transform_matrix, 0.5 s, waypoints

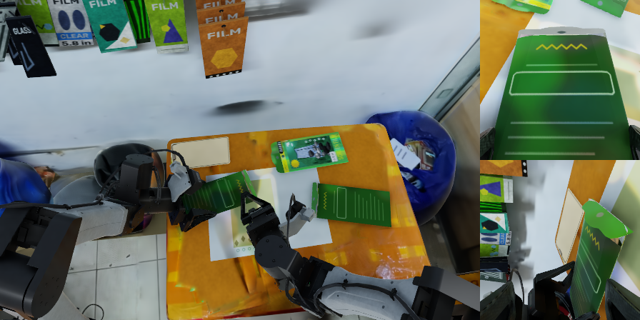R 273 -20 108, 86 37 -35, -27 -24 -93, 64. L 313 86 40, 19 -85 -49, -92 -32 21, 90. Camera 47 5 843, 41 0 -91, -1 -100 0
right matrix: 0.433 -0.275 0.859 0.273 -0.895 -0.243 0.374 -0.020 0.106 -0.930 -0.351 0.108; gripper: 0.064
left matrix: 0.335 -0.923 0.189 0.313 -0.410 -0.323 -0.853 0.086 0.849 0.208 -0.487 0.040; gripper: 0.090

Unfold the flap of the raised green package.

right matrix: 0.433 -0.275 0.859 0.293 -0.895 -0.243 0.374 0.002 0.106 -0.930 -0.351 0.096; gripper: 0.063
left matrix: 0.509 -0.814 0.279 0.318 -0.270 -0.459 -0.847 0.104 0.818 0.355 -0.453 0.075; gripper: 0.088
